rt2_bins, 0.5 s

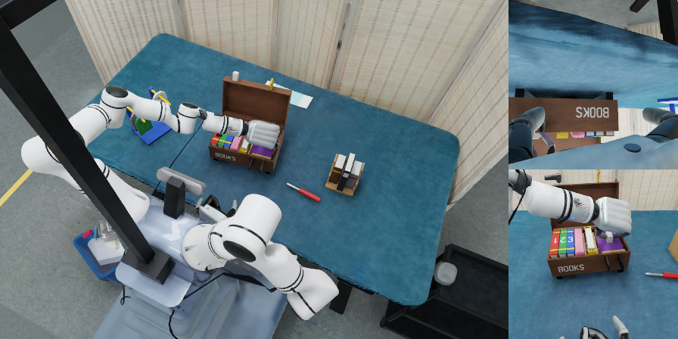R 216 -8 63, 81 30 -50, -35 94 0, 97, tips -5 68 144, -12 154 151, -15 87 76, -34 78 72, -51 80 66. L 480 -60 102, 36 4 -93, 13 -99 1, 23, tips 2 93 121, 21 117 148, 21 87 84, 37 78 73, 54 80 67. Camera -237 -341 1155, 48 22 -85, 42 -91 1

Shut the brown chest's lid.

0 128 128 128 128 128 128 0 128 128 128 128 128 128 128 128 128 128 128 128 128 128 128 127 136 158 135 125 126 183 128 128 128 128 128 128 128 128 128 128 128 128 128 128 128
